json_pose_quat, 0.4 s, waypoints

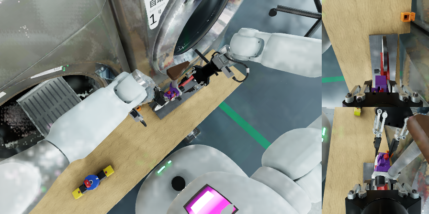R 390 -281 422, 26 56 -79, 96 -8 26, 40. L 410 -198 415, -5 -46 -89, 100 -8 -1, 36. Camera 203 13 1180, 23 -20 -95, -66 -75 0
{"right": {"position": [0.390, -0.281, 0.422], "rotation": [0.110, -0.667, -0.670, -0.307], "gripper": 0.040}, "left": {"position": [0.410, -0.198, 0.415], "rotation": [0.158, 0.712, 0.660, -0.179], "gripper": 0.036}}

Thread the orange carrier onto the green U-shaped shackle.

{"right": {"position": [0.357, -0.296, 0.440], "rotation": [0.089, -0.665, -0.654, -0.349]}, "left": {"position": [0.413, -0.143, 0.438], "rotation": [0.175, 0.702, 0.664, -0.186]}}
